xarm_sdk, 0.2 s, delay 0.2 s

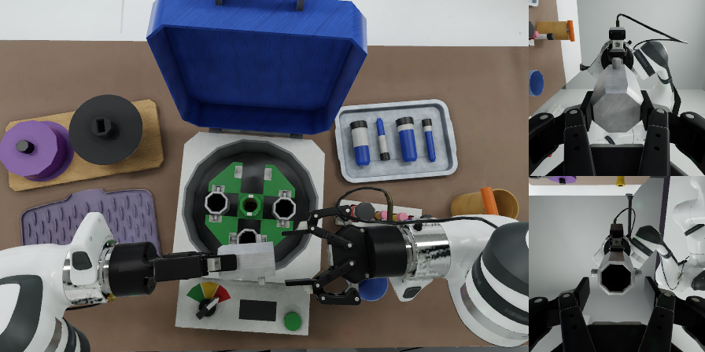R 403 -35 345, -7 100 0, -100 -7 1, 67. L 398 47 345, 7 -100 0, 0 0 100, 49. Camera 444 9 851, 16 -2 -99, 0 -100 2
right.set_servo_cartesian([403.3, -34.7, 345.5, 65.6, 89.5, 159.4])
right.set_gripper_position(651)
left.set_servo_cartesian([398.2, 47.4, 344.6, 90.1, 0.2, 4.2])
left.set_gripper_position(477)

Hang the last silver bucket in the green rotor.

right.set_servo_cartesian([401.7, -19.1, 345.1, 82.2, 89.9, 176.0])
right.set_gripper_position(648)
left.set_gripper_position(87)
